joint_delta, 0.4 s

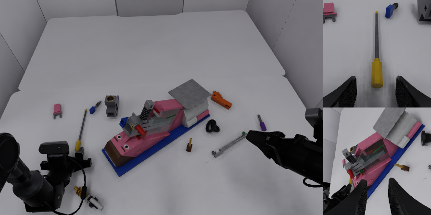R joints 9 46 -28 44 22 2, 249 -192 266, 75 46 -47, -3 -70 -72, 24. L joints -3 119 -26 -1 -60 -1, 387 294 27, 85 -2 -52, -3 -100 -1, 43. Camera 7 37 688, 63 -5 -77, -8 -100 0

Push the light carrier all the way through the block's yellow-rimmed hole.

R500500500500500500501 L499528456499520500499
